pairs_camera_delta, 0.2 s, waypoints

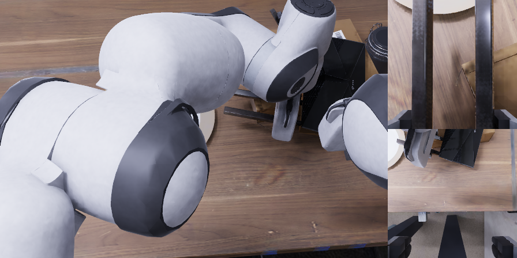R 263 28 661, 1 53 85, 100 -7 3, 78. L 179 -38 967, 0 54 84, 21 -82 53, 67. Camera 879, 0 -54 -84

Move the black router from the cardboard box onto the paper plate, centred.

L: position x=-1 y=-26 z=-43 rotation rx=-0.3 ry=+0.0 rz=+0.1 grip=-41
